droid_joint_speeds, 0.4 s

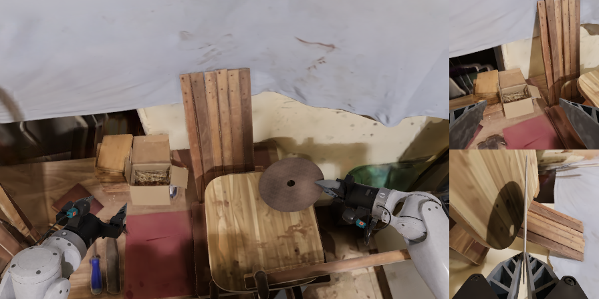R joints 63 16 -60 -110 -7 -43 28, 419 -235 60, 54 77 -34, 19 28 94, 2. L joints 1 26 -28 -136 -117 52 10, 357 293 151, 78 -24 -57, -28 -96 2, 83. Camera 23 35 974, 49 -2 -87, -6 -100 -1

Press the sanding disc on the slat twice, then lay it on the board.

[-0.09, 0.07, 0.19, -0.05, 0.44, 0.19, 0.26, 1.00, 0.00, 0.00, 0.00, 0.00, 0.00, 0.00, 0.00, 0.00]
